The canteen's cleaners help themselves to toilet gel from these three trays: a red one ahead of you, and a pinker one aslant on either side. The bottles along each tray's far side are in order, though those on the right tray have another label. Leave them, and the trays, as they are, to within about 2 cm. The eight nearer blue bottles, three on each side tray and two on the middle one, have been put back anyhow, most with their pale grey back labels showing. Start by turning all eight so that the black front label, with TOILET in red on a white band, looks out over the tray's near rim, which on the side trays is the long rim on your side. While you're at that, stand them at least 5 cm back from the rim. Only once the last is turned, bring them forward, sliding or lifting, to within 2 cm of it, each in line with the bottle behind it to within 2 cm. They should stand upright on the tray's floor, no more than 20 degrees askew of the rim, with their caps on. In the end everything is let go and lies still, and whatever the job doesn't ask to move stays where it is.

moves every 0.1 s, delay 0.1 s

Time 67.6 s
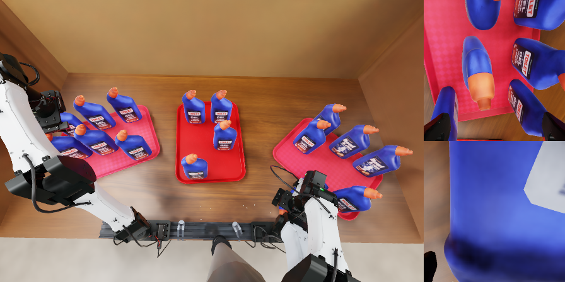C565 R574700271500600498583499444079 L382636333487597520463477590071

R499500500500499500460
R500499502501498499460
R501499502501499499460
R501499502501500499460
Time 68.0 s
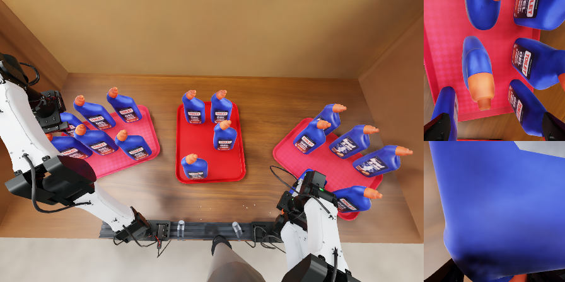C565 R573701271499600497583499444046 L382636333487597520463477590071

R501499502501500499460
R505492505
R508485509
R513473515
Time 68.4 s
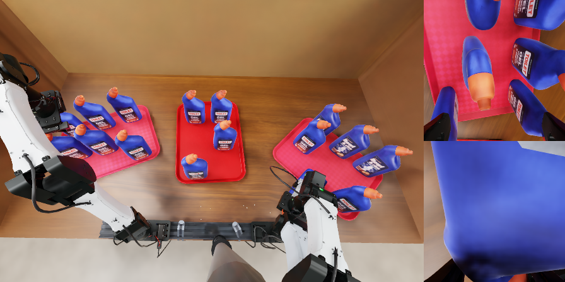C565 R573700271499600497583500445045 L382636333487597520463477590071

R518464520
R524455525503501496490
R527452524502501496461
R527451522501501496464
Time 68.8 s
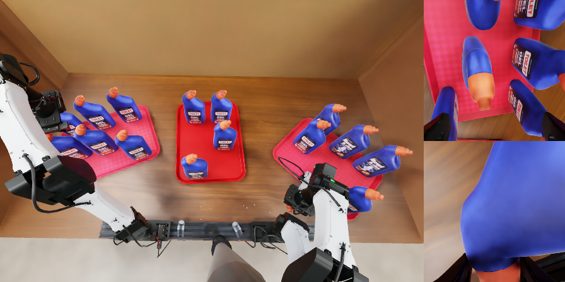C565 R576690276496600498584502445036 L382636333487597520463477590071

R527450521501501495465
R526450519501501494466
R525451517502501494490
R520466509501502494490
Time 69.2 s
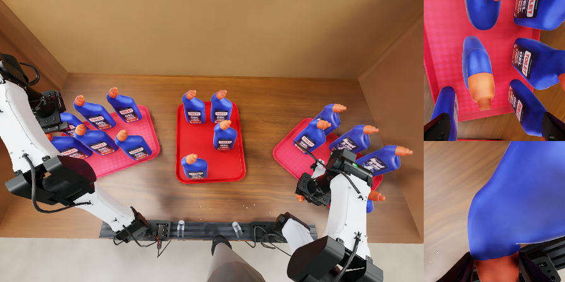C565 R582676282495600498584504446032 L382636333487597520463477590071

R514481503500502495471
R509490500499501496471
R508491499499501496471
R508491499500501495490
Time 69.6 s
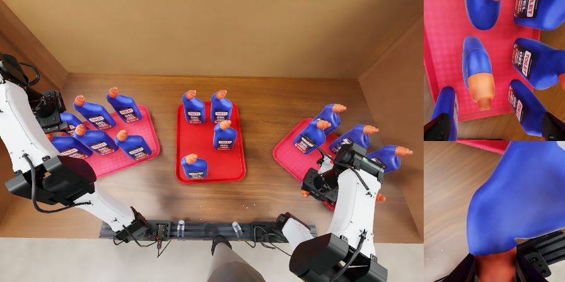C565 R584672284496600499584503445029 L382636333487597520463477590071

R508491499500501495490
R507492499500501496490
R506494499500501497490
R504497499
